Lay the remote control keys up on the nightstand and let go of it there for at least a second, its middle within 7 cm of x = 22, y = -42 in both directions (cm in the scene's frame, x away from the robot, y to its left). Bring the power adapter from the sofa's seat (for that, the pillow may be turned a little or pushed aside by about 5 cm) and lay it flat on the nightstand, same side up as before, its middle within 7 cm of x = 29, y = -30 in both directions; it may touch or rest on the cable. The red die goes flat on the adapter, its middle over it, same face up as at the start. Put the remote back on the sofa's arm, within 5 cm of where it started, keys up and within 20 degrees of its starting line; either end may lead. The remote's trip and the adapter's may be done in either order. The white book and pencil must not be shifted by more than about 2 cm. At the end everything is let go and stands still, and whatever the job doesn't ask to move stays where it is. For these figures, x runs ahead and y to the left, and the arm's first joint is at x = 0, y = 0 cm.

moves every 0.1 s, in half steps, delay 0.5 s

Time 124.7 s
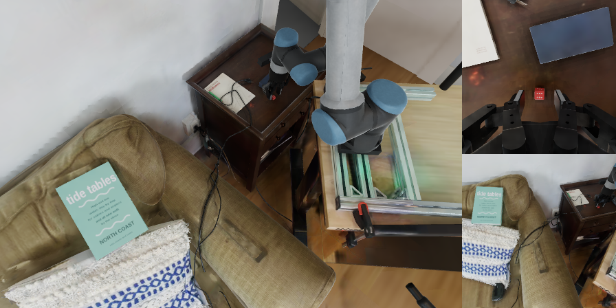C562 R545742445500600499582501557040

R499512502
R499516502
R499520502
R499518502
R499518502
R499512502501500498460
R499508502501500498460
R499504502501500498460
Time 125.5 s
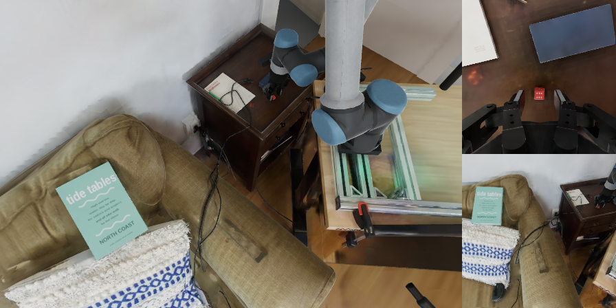C562 R545743445500600499582501557040

hold
R498500503500500500470
R498500503502500501484
R499492502500500500487
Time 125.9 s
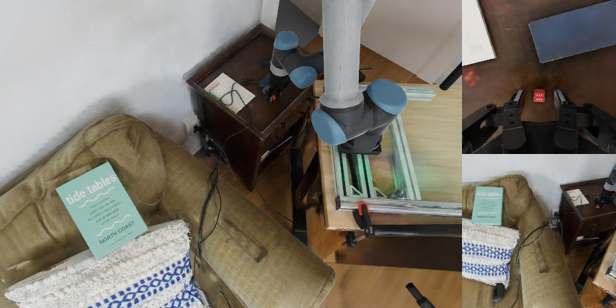C562 R545745445500600499582501557040

R499484502500500500487
R497464515500500500487
R495446528
R493436546
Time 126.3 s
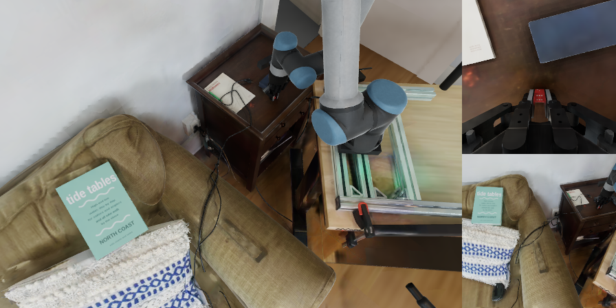C562 R545745445500600499582500557013

R491430559
R490430571
R490432578
R490434583
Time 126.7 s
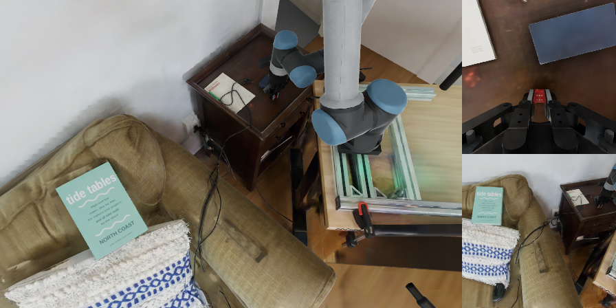C562 R545743446500600499582500557013

R488436584
R490442578
R492448572
R494462552
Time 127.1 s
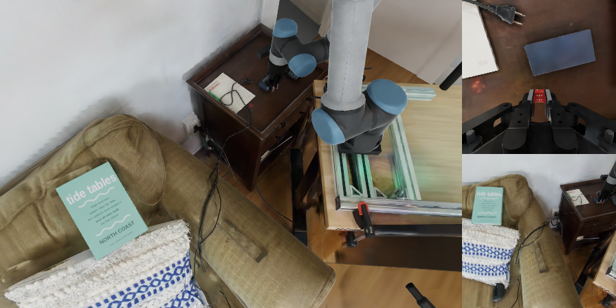C562 R544735453500600499582500557013

R496474534
R499484519
R500490510
R501492506
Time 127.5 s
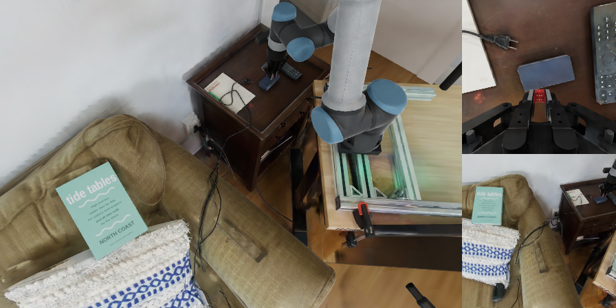C562 R542728463500600499582500557013

R501494503
hold
hold
hold
